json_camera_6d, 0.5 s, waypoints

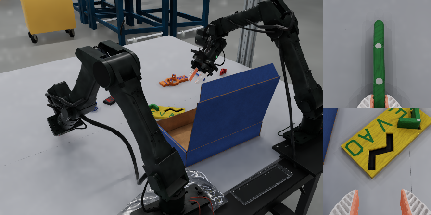R 130 -112 1177, -56 83 -3, -61 -39 69, 35. L -363 71 1057, -48 29 83, 76 -33 56, 9. Camera 625, 0 -86 -51
{"right": {"position": [0.130, -0.112, 1.177], "rotation": [-0.562, -0.407, -0.719, -0.608, -0.386, 0.694], "gripper": 0.035}, "left": {"position": [-0.363, 0.071, 1.057], "rotation": [-0.439, -0.896, 0.063, 0.760, -0.332, 0.559], "gripper": 0.009}}

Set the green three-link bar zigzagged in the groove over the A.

{"right": {"position": [0.132, -0.127, 1.173], "rotation": [-0.545, -0.429, -0.720, -0.594, -0.407, 0.693], "gripper": 0.035}, "left": {"position": [-0.332, 0.032, 1.042], "rotation": [-0.356, -0.925, 0.131, 0.843, -0.258, 0.473], "gripper": 0.000}}
